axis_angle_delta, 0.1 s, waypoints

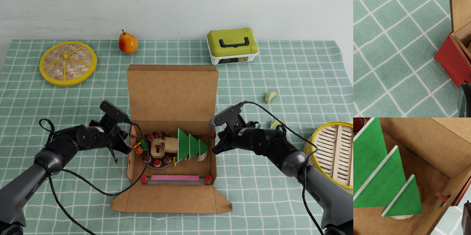R 340 -142 102, 44 32 -84, 58 -81 -1, 0. L 342 155 101, 42 -34 -84, -61 -79 1, 0. Camera 0 -3 851, 47 0 -88, 0 -100 0

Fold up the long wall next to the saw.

right position: -3.6 0.0 1.5; rotation: -0.47 -0.17 -0.87 2.1
left position: -3.6 0.8 1.3; rotation: 0.18 -0.16 0.97 2.1; gripper: 0.1
